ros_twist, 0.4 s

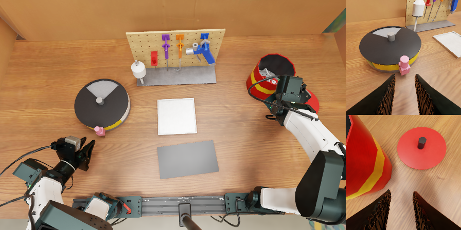R 349 -387 87, 39 -45 -80, -82 -57 -7, 37. L 223 337 100, 83 -33 -46, -35 -94 4, 32. Camera 68 26 801, 34 0 -94, -3 -100 -1

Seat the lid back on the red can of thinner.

right_twist: {linear: {x: 0.014, y: -0.114, z: -0.024}, angular: {x: 0.10, y: 0.14, z: -0.29}}
right_gripper: {position: 0.038}
left_twist: {linear: {x: 0.000, y: 0.000, z: 0.000}, angular: {x: 0.00, y: 0.00, z: 0.00}}
left_gripper: {position: 0.033}
